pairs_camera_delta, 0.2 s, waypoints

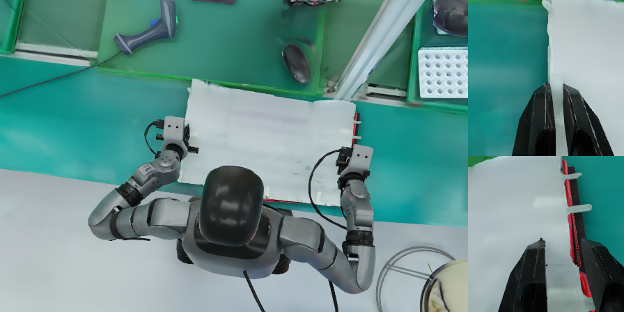R 298 -12 1509, 6 -66 75, 98 19 9, 27. L -128 -76 1521, 19 -63 75, 98 13 -14, 9. Camera 1529, 0 -15 -99

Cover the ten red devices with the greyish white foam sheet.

R: position x=+4 y=+1 z=-11 rotation rx=+0.0 ry=+0.1 rz=-0.2 grip=+1 | L: grip=-9
